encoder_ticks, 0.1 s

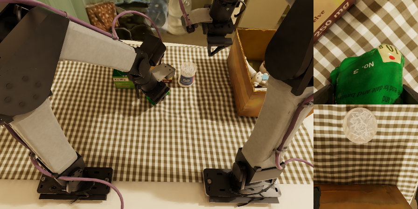R joints 10 111 109 -81 -1 -83, 384 -157 201, 11 5 -99, 99 5 11, 89. L joints -34 103 56 -22 5 10, 304 9 35, 25 -27 -93, -71 -70 2, 63. Camera -70 -3 548, 53 2 -85, 2 -100 -1
2162,3315,3294,1122,2032,1104,89,1662,3214,2683,1794,2103,2165,63

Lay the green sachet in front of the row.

2162,3315,3294,1122,2032,1104,90,1660,3217,2686,1822,2098,2158,58
